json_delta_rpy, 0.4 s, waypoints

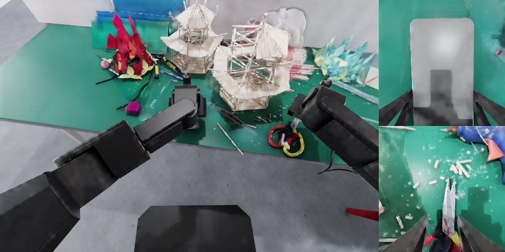R 544 -364 47, 31 -21 -93, -59 -81 -2, 40. L 574 28 35, 34 -2 -94, -1 -100 2, 78. Base. Camera 217 26 550, 50 0 -87, -1 -100 0

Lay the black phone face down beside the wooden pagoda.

{"right": {"position": {"x": 0.8, "y": -3.8, "z": 0.6}, "rotation": {"roll": -0.2, "pitch": -0.2, "yaw": -0.5}}, "left": {"position": {"x": 10.4, "y": -0.7, "z": -16.3}, "rotation": {"roll": 1.3, "pitch": -0.7, "yaw": -0.1}, "grip": 0.37}}
